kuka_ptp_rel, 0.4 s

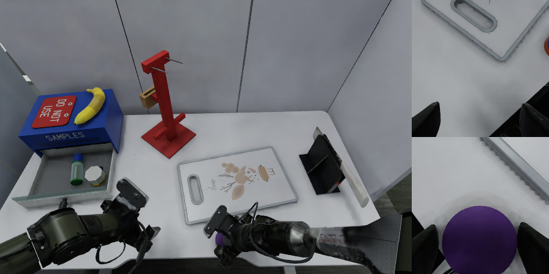R joints 58 97 -32 -5 10 5, 164 -53 18, 20 30 -93, 83 -55 0, 65. L joints -46 56 -32 6 40 -10, 171 145 152, 38 -31 -87, -64 -77 0, 69. Camera -11 -10 699, 63 2 -78, 1 -100 -2

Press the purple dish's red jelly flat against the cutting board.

R: PTP_REL {A1 -0.07, A2 -2.67, A3 -0.80, A4 1.43, A5 3.47, A6 -1.52}
R: GRIP(66.2)
L: GRIP(70.2)
